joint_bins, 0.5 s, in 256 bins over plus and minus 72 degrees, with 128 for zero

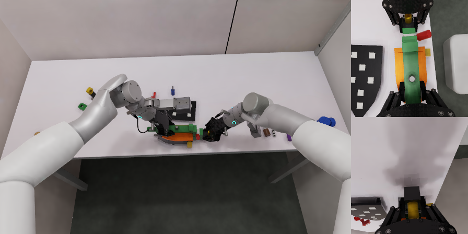R joints 87 28 -120 -59 -124 -5 -50, 513 -113 34, 1 50 -87, -100 1 0, 24. L joints -79 23 91 -62 -32 28 -58, 513 15 84, 0 -48 -88, -100 0 0, 26. Camera 147 -7 867, 47 1 -88, 0 -100 -1

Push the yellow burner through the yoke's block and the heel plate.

128 128 128 128 128 128 128 128 128 129 128 128 128 127 128 0
